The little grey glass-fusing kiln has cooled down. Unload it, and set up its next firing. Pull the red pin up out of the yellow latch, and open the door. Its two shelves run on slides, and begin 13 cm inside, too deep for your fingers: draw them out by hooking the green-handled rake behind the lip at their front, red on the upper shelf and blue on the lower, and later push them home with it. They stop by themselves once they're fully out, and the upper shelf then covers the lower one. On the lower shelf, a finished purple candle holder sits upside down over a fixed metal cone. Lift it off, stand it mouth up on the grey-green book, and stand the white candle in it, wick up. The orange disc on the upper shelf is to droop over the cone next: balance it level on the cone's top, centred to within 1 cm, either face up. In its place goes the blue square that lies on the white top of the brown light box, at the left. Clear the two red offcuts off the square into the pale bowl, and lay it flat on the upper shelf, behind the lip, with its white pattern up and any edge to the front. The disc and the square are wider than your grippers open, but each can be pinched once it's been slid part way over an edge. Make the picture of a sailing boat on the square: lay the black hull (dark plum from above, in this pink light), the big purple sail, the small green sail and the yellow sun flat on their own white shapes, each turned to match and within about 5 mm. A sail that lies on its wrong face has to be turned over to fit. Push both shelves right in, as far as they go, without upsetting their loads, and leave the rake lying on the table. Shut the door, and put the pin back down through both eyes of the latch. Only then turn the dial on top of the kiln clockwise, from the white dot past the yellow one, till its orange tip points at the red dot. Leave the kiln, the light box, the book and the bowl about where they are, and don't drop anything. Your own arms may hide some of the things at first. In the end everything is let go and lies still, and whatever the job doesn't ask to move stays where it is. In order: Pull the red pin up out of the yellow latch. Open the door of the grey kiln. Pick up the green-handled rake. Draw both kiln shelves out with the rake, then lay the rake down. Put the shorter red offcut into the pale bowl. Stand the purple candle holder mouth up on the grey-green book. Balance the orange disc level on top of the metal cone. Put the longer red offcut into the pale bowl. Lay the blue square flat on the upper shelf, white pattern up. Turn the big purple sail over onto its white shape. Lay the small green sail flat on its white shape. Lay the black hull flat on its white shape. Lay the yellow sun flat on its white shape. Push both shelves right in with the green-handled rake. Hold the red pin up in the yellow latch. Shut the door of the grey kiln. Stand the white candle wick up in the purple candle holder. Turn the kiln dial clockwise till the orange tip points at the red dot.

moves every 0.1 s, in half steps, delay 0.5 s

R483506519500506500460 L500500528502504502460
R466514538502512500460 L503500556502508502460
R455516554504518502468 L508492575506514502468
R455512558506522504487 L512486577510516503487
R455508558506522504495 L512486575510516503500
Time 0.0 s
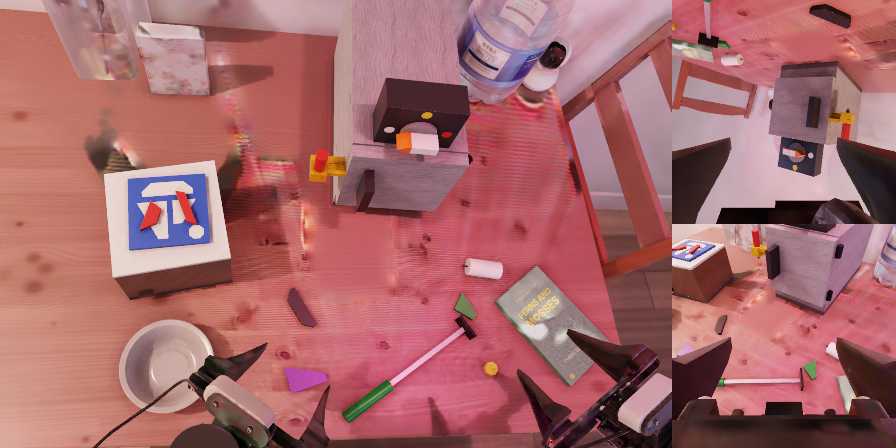C565 R593659282449542575417498445088 L516667278555540573418512556088

R457506558506520504500 L510488575508516502500
R455506558506520506500 L510488577508516502500
R455510558506520506500 L508490577508516502500
R472504536504514504500 L507494544506512502500
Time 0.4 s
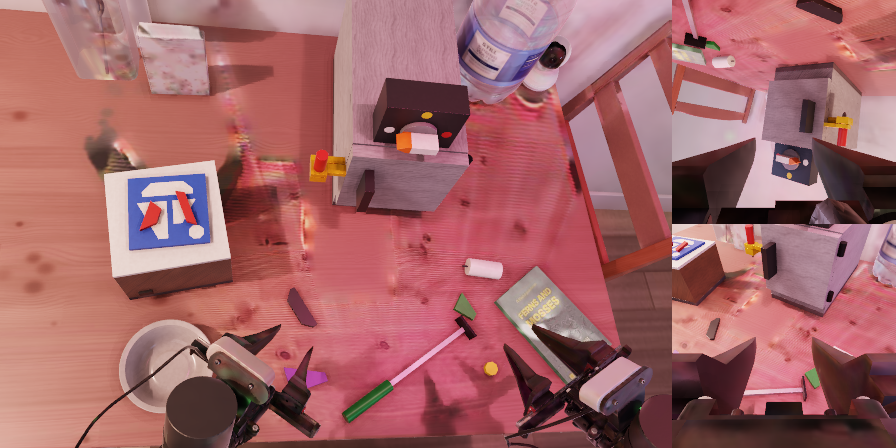C565 R586663288455543578414500450045 L516669288556543571419511558045

R474502537504514504500 L507494544506512502500
R463506546504518504500 L509494561506512502500
R453516555504520502500 L508496575506514502500
R474510535502514502500 L507496544504510502500
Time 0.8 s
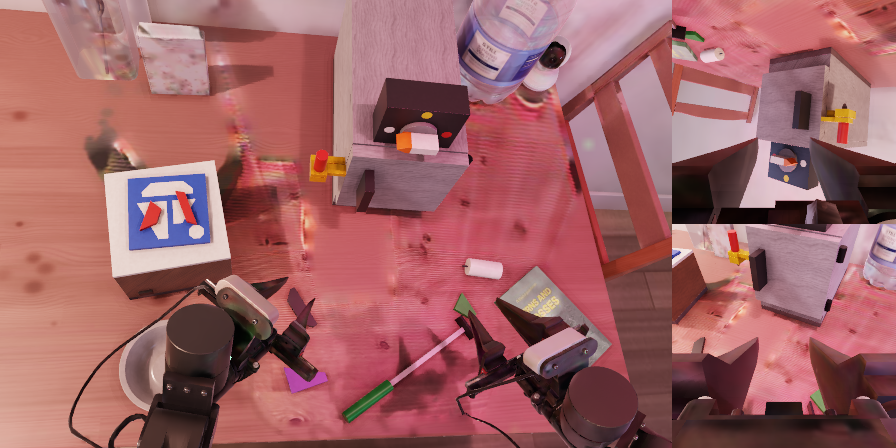C565 R577667298464541584408501460042 L517668303561542567424509564042

R474508535502514504500 L507498544504512502500
R463510546504516504500 L507498558502514502500
R453520553504518502500 L506502572502514502500
R474512533502514502500 L506504542502510502500
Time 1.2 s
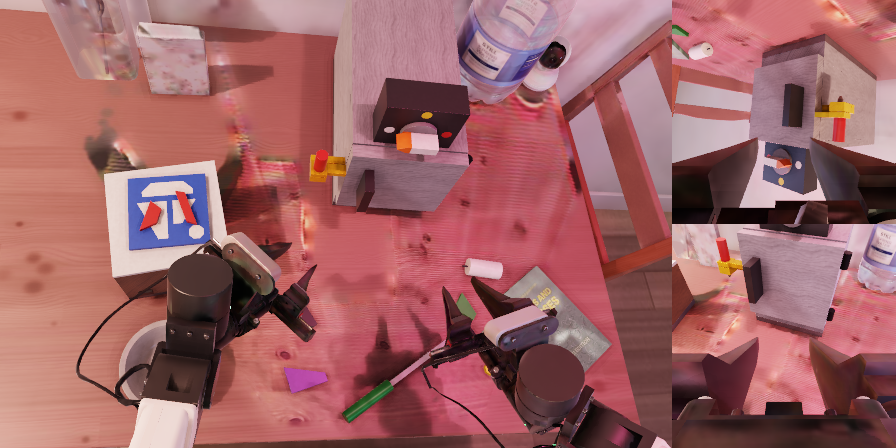C565 R570669306471539587405501468042 L518668314564542565427506568042

R474510535502514502500 L508504542502510502500
R463514546502518502500 L509502557502514502500
R457526552502518500500 L508504569502514504500
R461524548502518500500 L505508552500512502500
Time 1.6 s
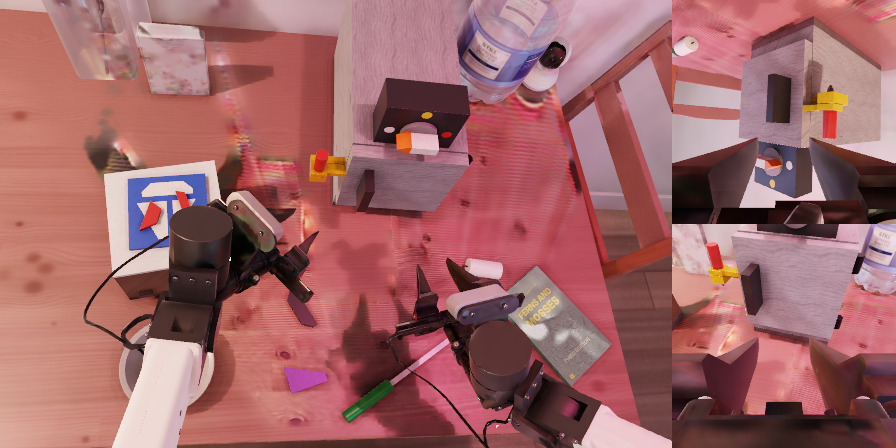C565 R562671314478538590403501476042 L518666326567541562431503572042

R465522544502518500500 L506508536500510502500
R472520536500516500500 L507506524498508500500
R480520529498512498500 L505506520498508500500
R487518521498510498500 L503508514498506500500
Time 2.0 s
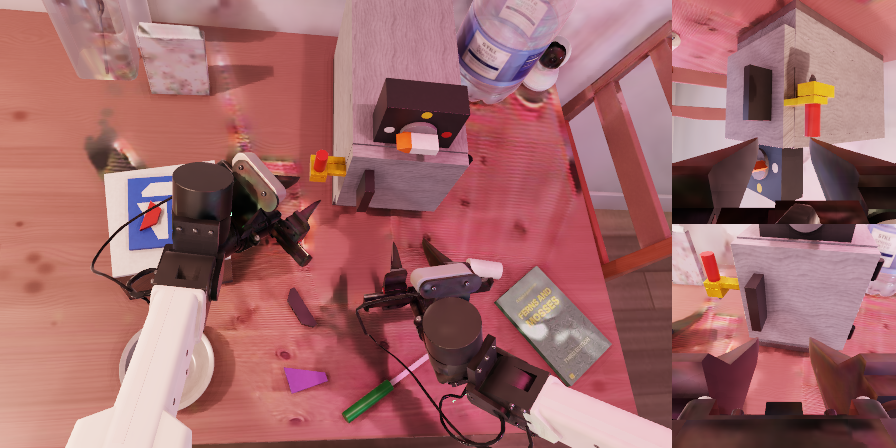C565 R555673322486536592401501485042 L519666337569541559435500576042

R489518517500508498500 L504508506
R491518514500508498500 L504508500
R491516512500508500500 L504506498
R493514512498506500500 L504508498
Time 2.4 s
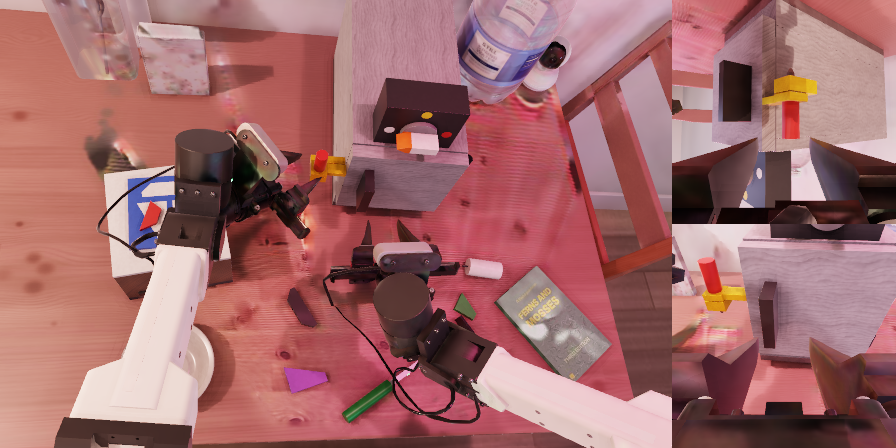C565 R548676329494534594400500494042 L519666345571541557438499578042

R493514512498506498500 L504508498
R493516512498506498500 L504506500
R495516512498506498500 L504508498
R500516506 L504508498
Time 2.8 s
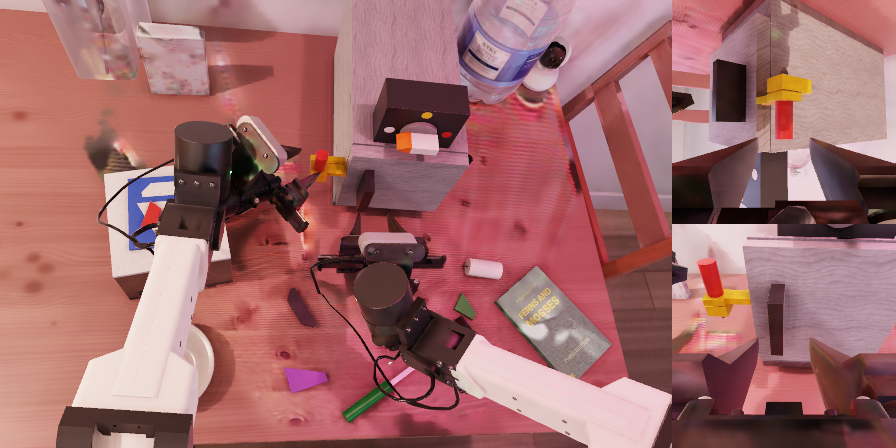C565 R545677333498534594400501497042 L519666346571542556439499579042

R502512502 L504508498
R504512502 L502508500
R504512502 L502508498
R504512502 L502506498
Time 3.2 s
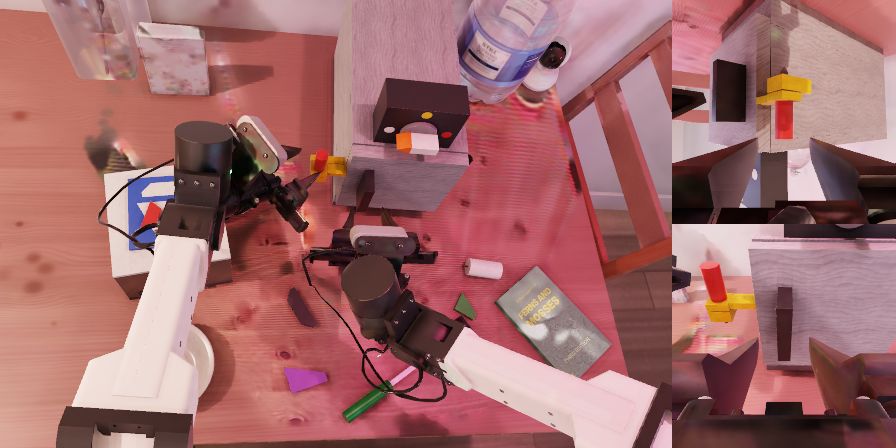C565 R543678335500534594400500500042 L519666346571542556439499579042

R502512502 L504504498
R504512502 L504504498
R504510500 L502504500
R504508500 L502504500
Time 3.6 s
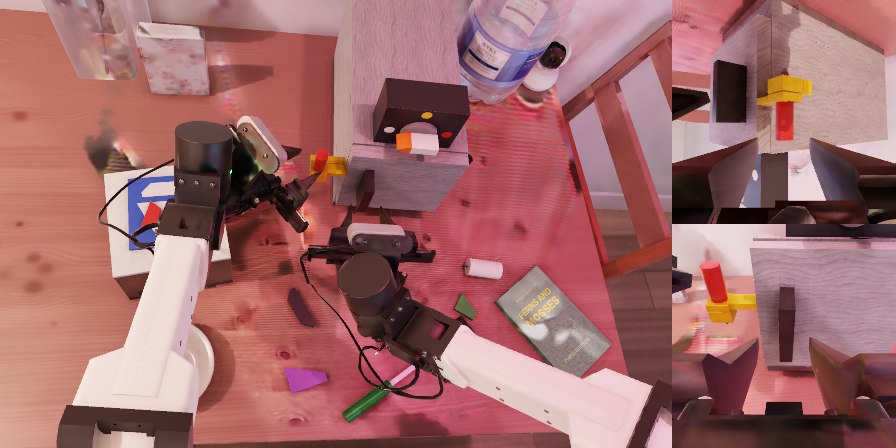C565 R543678335500534594400500500042 L519666346572542556439499579042

R504508500 L502504498
R502506502 L502504500
R502506502 L504504498
R502506502 L504504498
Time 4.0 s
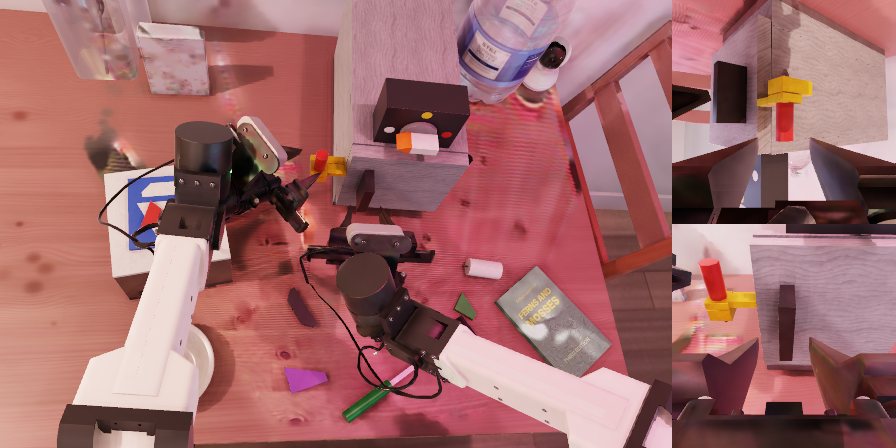C565 R543678335501534594400501501042 L519666346572542556439499579042

R502504500 L502504500
R502504500
R502504500 L502504500
R502504500 L502504498
R502504502 L504504498
R502504502 L502504498
L502504500
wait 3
R501504512 L514510509
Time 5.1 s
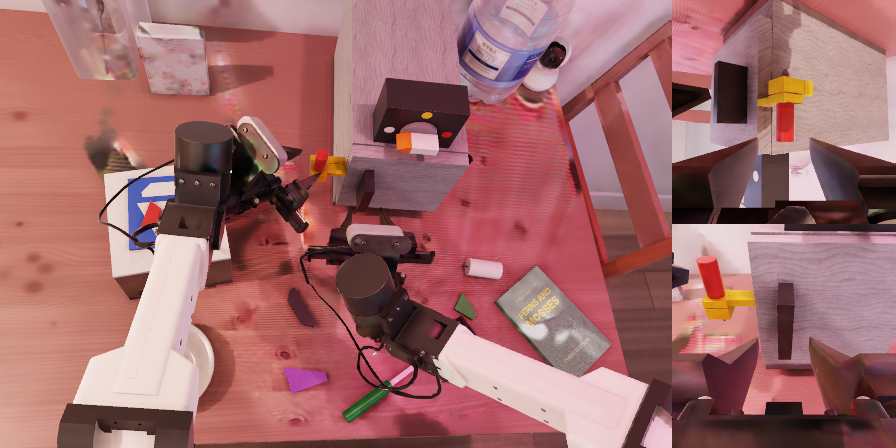C565 R543679335501534594400501501042 L519667346572542555439499580042

R501508522 L525516519
R500512528 L533522524
R496510528 L533520526
R494508528 L519512519
R496508528 L505504510
R495506518 L498500506500498500492
R496502508 L498500504500498500492
R494500500 L500502502500498500484
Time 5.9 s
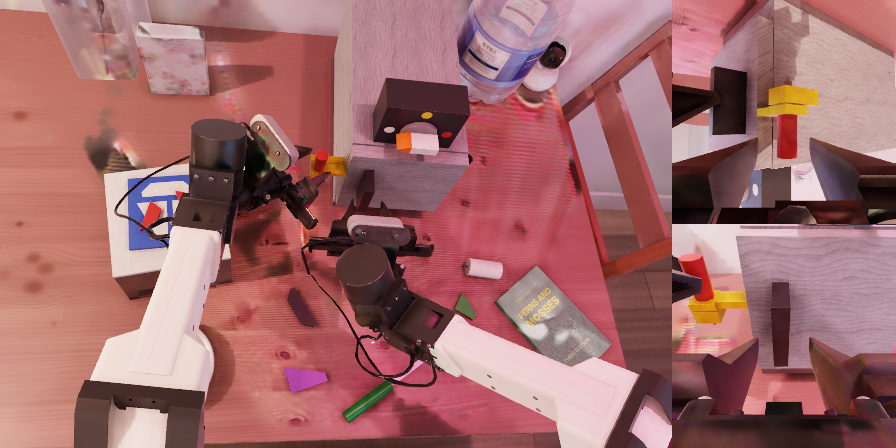C565 R544681339503535594400501503042 L524670349573542554441500580042

R494500500 L500502502500498500484
R494500500 L498502502500498500484
R494500500 L498502502498498500486
R494500500 L498504502498498500488
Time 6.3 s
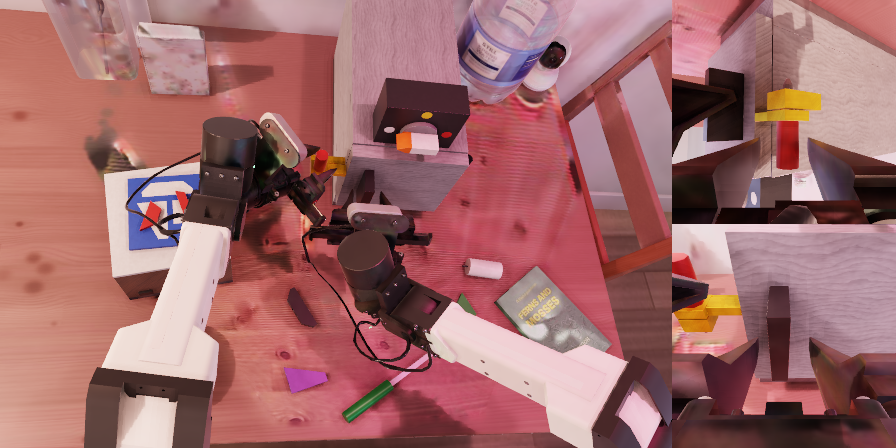C565 R544682344503535594400501503042 L526671351573542554441500580037

R494500500 L498504500498498500489
R496500500 L498504500498498500493
L498504502498498500493
R498500498502500500492 L498504502498498500493
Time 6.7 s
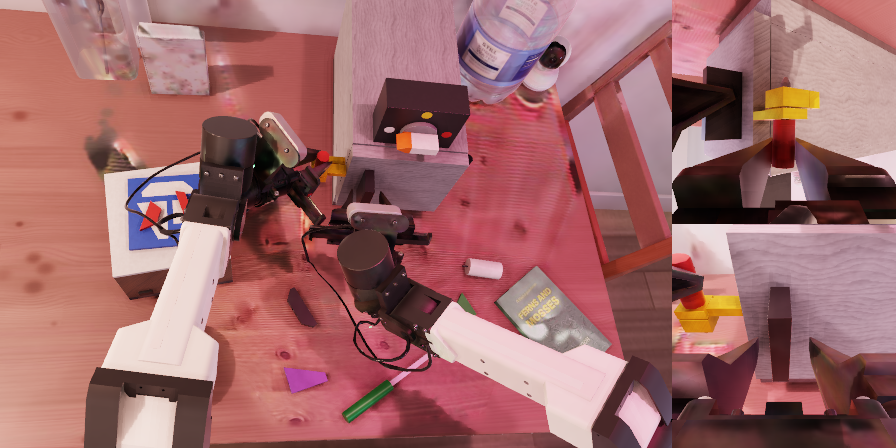C565 R544682344503535594400501503042 L526671351573541554441499580017

R498500498500500500492
R500500498500500500484
R500502498500500498484
R500502500500500498484
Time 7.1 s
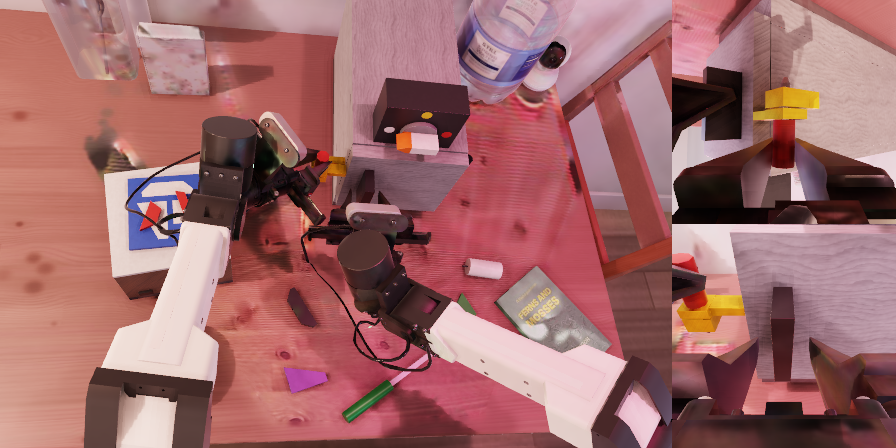C565 R543682344502535594400501502042 L526671351573541554440499580017

R500500500500502500486
R502500500500502500488
R500500498500500500490
R500498498500500500494
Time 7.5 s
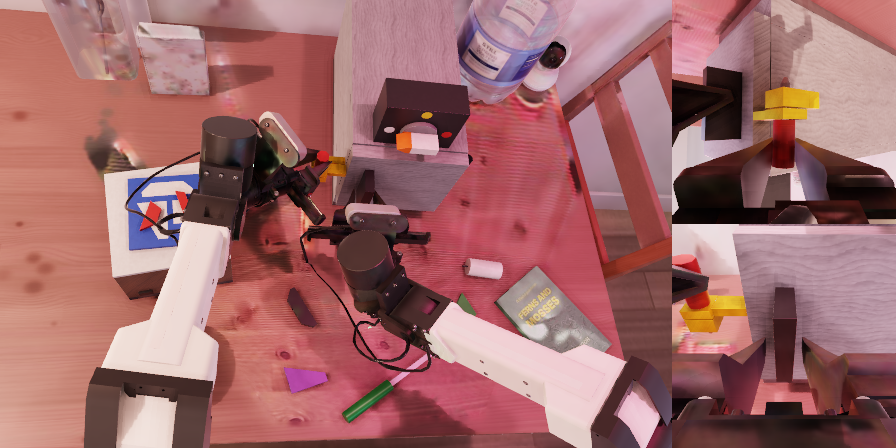C565 R543682344502534594400500502026 L526671351573541554440499580017

R500498498500500500494
R500500498500500500494
hold
hold
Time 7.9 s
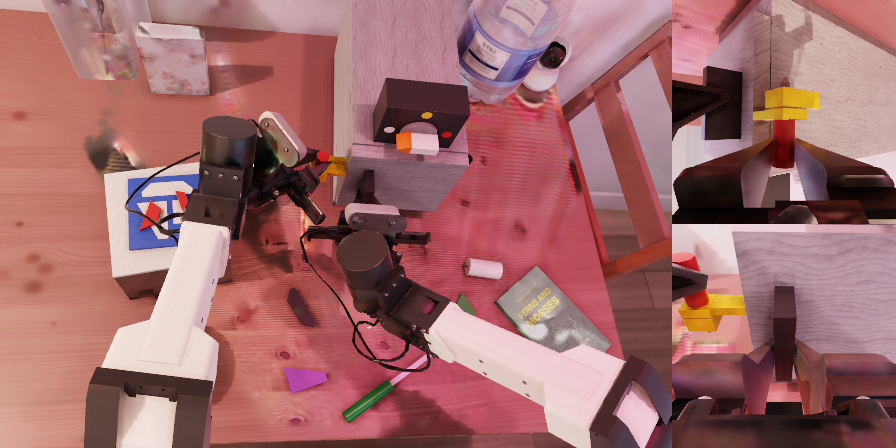C565 R543683344502534594400501502014 L525671351573541555440500580017

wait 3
L500484498
L500466498
L500454498
L504448496
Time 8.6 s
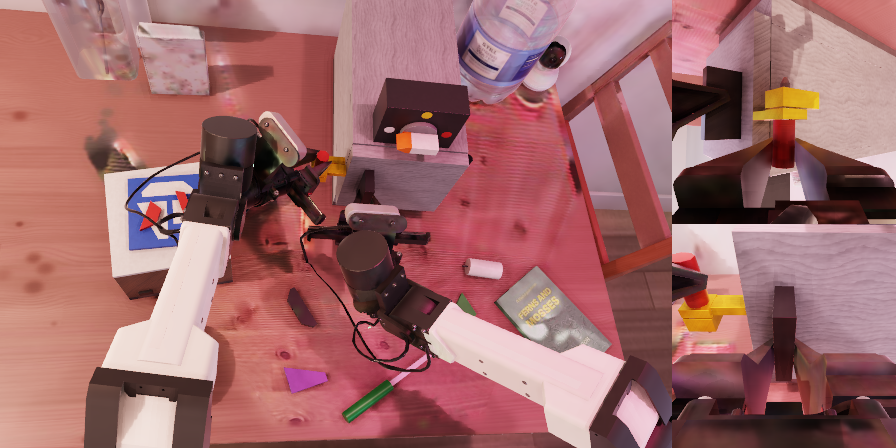C565 R543683344502534594400501502014 L525671351573541555440500580017

L502452496
L502466498
L504468498
L504466496
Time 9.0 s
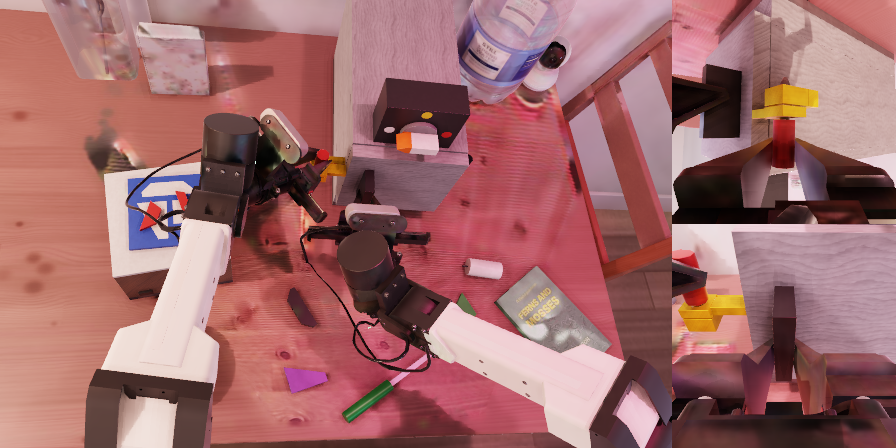C565 R543683344502534594400501502014 L525669351572543554439501579017

L502464496
L502464498
L504462498504502498490
L504464498
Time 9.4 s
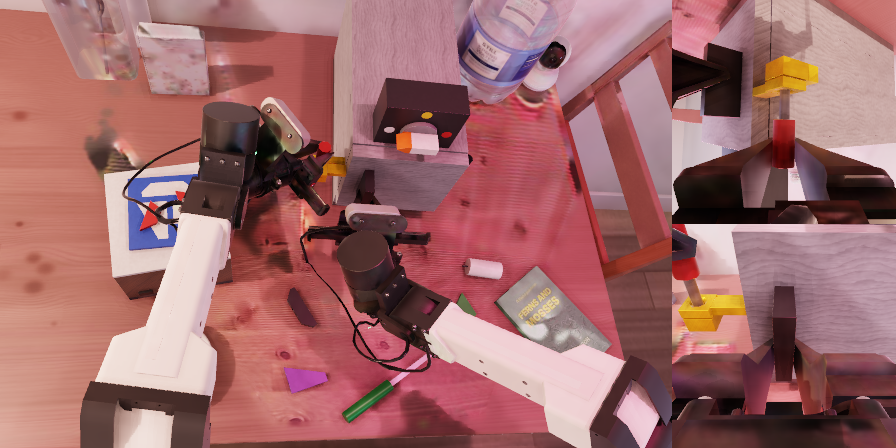C565 R543683344502534594400501502014 L525665351572544554439501579017

L504472496504502498490
L502478496506504498490
L502480498506504498490
L504480496506504498490
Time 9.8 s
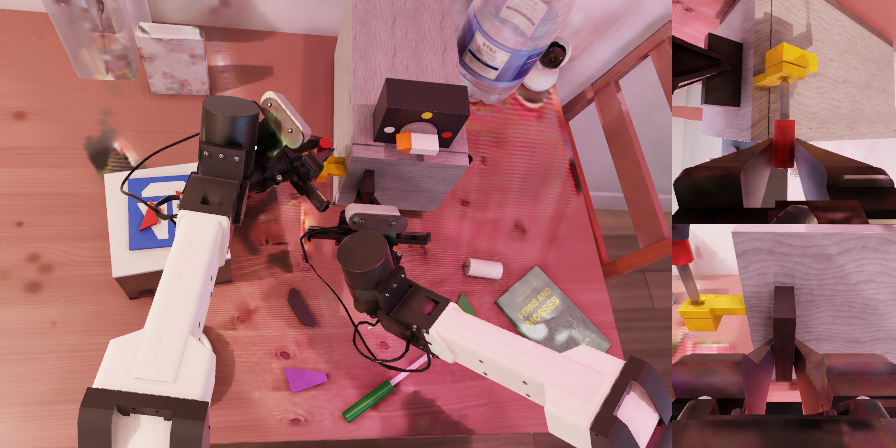C565 R543683344502534594400501502014 L525662351572544554439501579017

L504480496506504496490
L504480496506504496490
L506480496506504496490
L506478496506504496490
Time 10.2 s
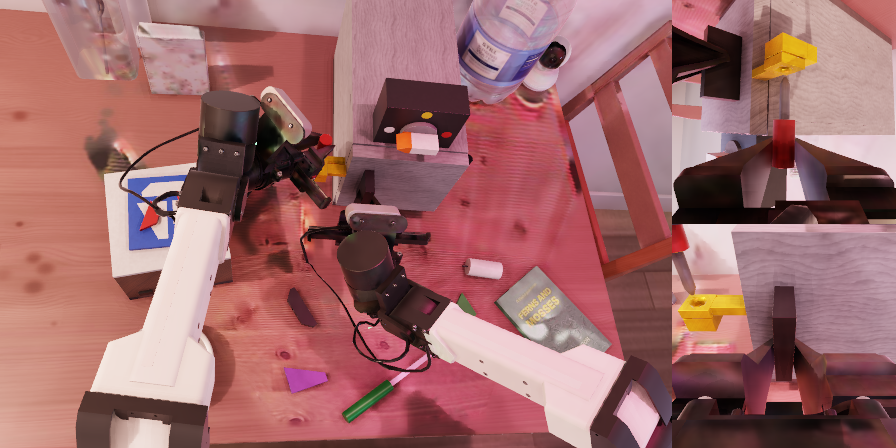C565 R543683344502534594400501502014 L525660351571544554439501579017

L506478496504504498490
L506478496504504498490
L504480496506504496490
L504482496506504496490
L506480496506504496490
L506478496506504496490
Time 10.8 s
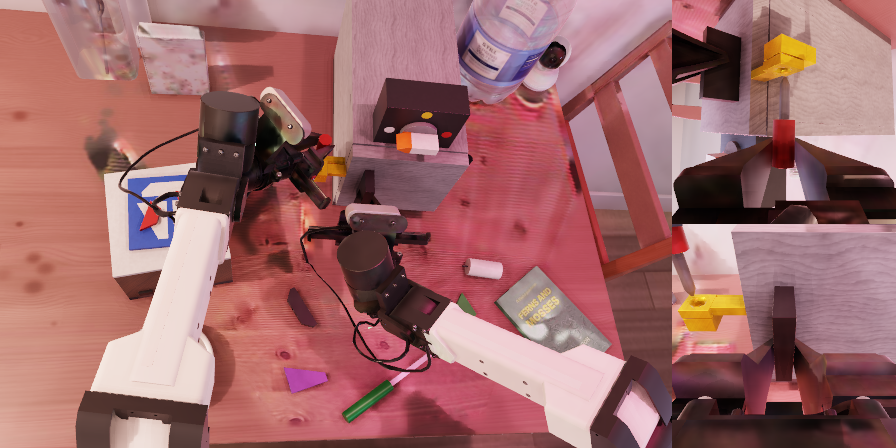C565 R543683344502534594400501502014 L525661352571544555439501579017

R505500490498492498490 L506478496506504498490
R507500478496482498490 L506478496504504498490
R512500465494470498490 L504478496504504498490
R514500457494462498490 L504480498506504496490
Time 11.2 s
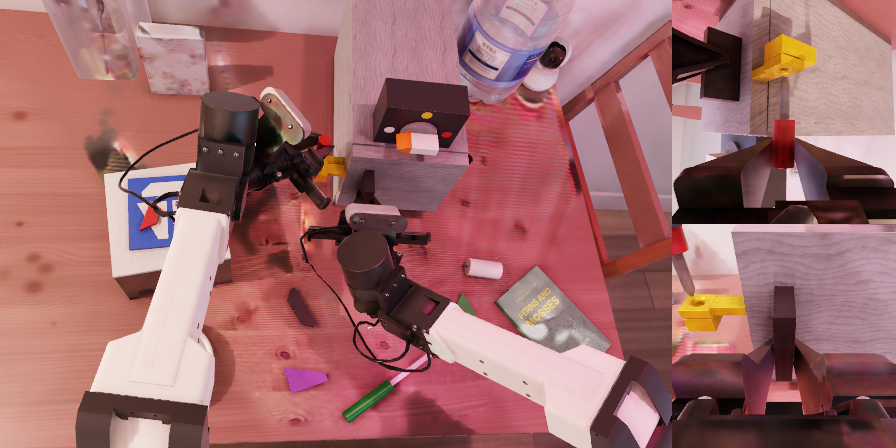C565 R543683344502534594400501502014 L525661351571544555439501579017

R519500455494458498490 L504482498506504496490
R523500455494458498490 L504482496506504496490
R525500455492456498490 L506482496504504498490
R528502458492456496490 L506482496504504498490
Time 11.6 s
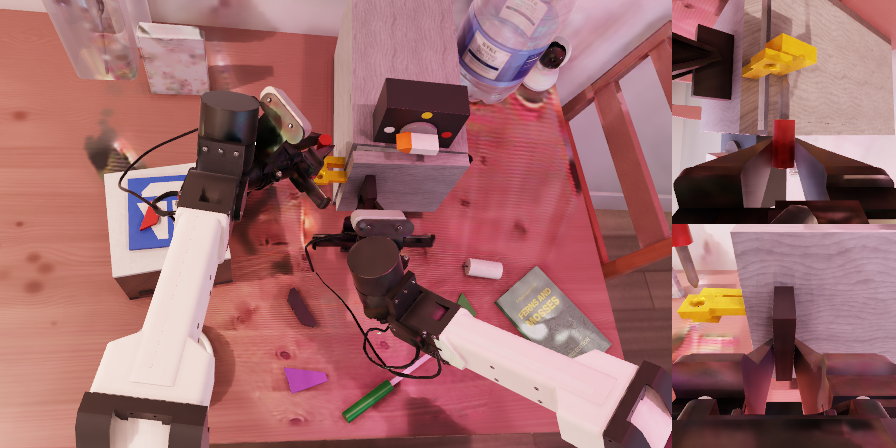C565 R544683341494536593400500494014 L525660351571544554439501579017

R532502460492456494490 L506480496506504496490
R534502462494456494490 L504482496506504496490
R536502462494456494490 L504480498506504496490
R540504464494454494490 L506478496506504496490
